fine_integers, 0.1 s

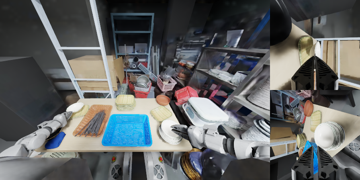R 174 -237 180, 64 45 -62, -51 -36 -78, 16. L 378 645 99, 92 16 -36, 35 6 93, 2. Base. Camera -114 24 683, 84 0 -55, 0 -100 0
17420,-23719,18027,-20329,10539,-5066,1623,37751,64462,9926,13617,16285,11164,179,0,0,0

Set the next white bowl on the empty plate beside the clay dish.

16484,-25077,17846,-20313,10744,-5078,1754,37805,64571,9463,13615,16320,11140,0,-10,21,-3
